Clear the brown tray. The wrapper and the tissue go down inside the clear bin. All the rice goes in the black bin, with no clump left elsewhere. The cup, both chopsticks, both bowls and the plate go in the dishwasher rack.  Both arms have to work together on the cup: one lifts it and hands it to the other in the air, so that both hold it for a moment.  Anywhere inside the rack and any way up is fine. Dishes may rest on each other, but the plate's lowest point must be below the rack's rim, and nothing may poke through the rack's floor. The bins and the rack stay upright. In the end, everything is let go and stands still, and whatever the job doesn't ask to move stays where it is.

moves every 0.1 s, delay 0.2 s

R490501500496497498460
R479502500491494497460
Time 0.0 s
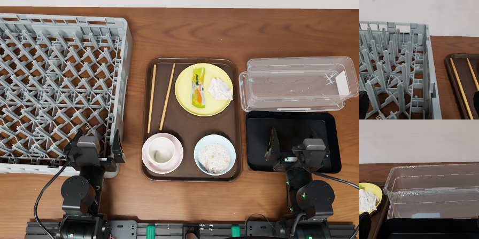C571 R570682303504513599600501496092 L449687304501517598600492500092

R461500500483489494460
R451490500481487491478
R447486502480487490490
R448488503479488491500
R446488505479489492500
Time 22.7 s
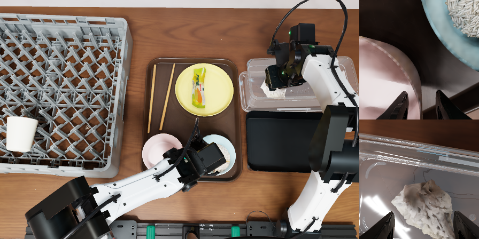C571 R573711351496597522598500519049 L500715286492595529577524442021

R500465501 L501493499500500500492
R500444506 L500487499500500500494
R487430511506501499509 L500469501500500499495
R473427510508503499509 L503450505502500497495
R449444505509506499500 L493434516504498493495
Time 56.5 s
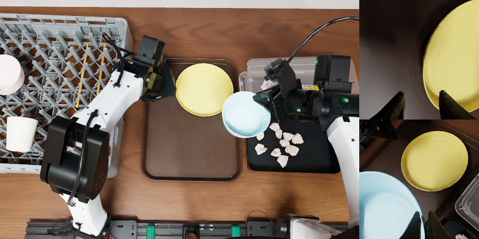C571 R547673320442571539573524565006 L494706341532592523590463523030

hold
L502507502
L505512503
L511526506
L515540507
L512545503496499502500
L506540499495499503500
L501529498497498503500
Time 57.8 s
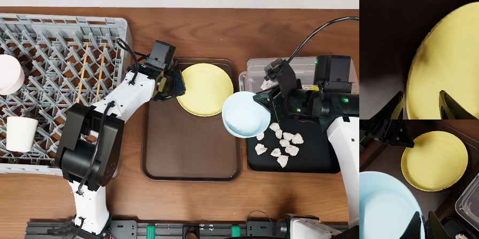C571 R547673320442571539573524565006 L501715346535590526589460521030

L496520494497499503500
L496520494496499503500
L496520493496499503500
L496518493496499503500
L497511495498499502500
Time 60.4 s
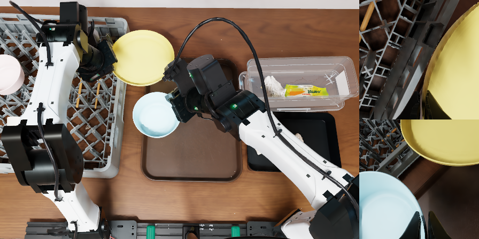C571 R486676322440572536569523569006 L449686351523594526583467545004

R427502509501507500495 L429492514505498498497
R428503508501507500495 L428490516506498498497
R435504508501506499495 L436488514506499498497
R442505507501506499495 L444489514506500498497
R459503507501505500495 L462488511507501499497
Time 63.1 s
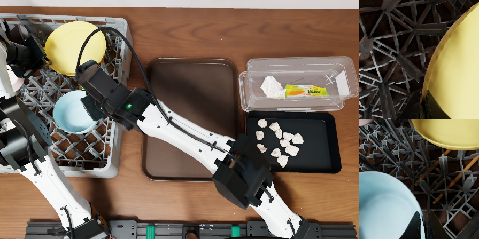C571 R439686327442570541573523565006 L405698359523592532577462552004

R504514498 L501501495
R504513497 L501501495
R505513497 L501501495
R504512497 L501501495
R504511497499500498519 L501501495499500501521
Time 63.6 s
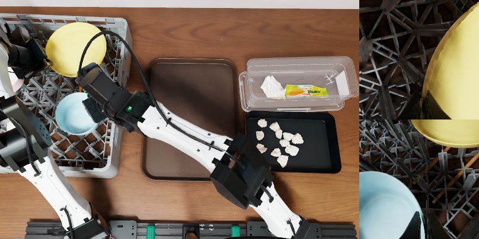C571 R440688327442570541573523565006 L405698360523591534577461551004

R504510497499500498519 L501501496499500501521
R505502498499500498513 L498495496499500501514
R506493499 L496488496
R509475500 L490472494
R512457501 L483456494502499502500
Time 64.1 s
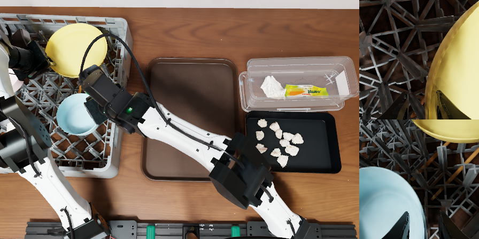C571 R441691326443572539573522565024 L407699357525592531576462552023

R524439495503500503540 L485444486504500504540
R534425488505500506540 L493444475504500503540
R549425476504500506525 L503451469503501502525
R557434470504500505507 L507453470504501503508
R554452471503500504500 L508468476503501502500
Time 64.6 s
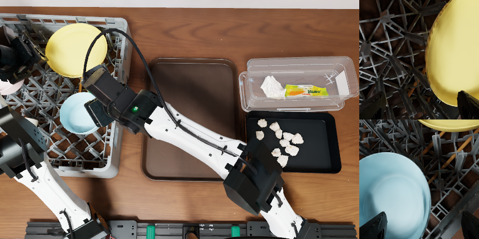C571 R450679320445574538574521564067 L404680348524592531576462554066

R548466474 L507483482
R535477483 L504497491
R526482489 L502503495
R517486495 L501504497
R512489498 L501502498
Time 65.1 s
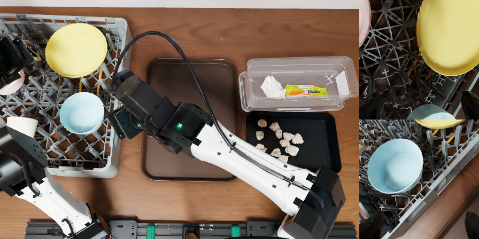C571 R466666310443572540573522564070 L406671342522592534577463552070

R509490499 L501501498
R509490500
R509489500
R508488500
R506489500
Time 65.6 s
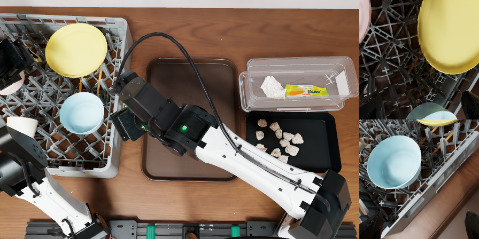C571 R467666309444572540574522564070 L406671341522592533577463552070

R503493499
R501499499
hold
hold
hold
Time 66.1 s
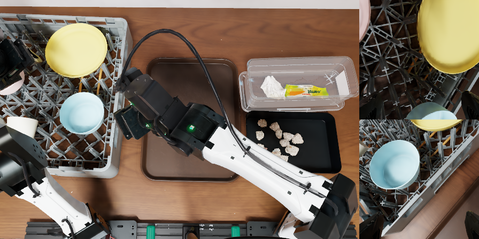C571 R469663309443571541573522565070 L406671341522592533577462552070

hold
hold
hold
hold
hold
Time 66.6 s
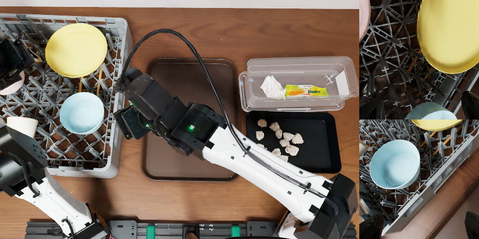C571 R469663309443571541573522565070 L406671341523592533577462552070

hold
hold
hold
hold
hold
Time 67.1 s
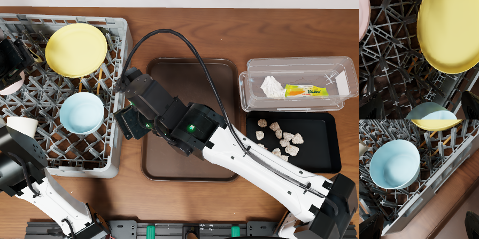C571 R469663309443571541573522565070 L406671341523592533577462552070

done
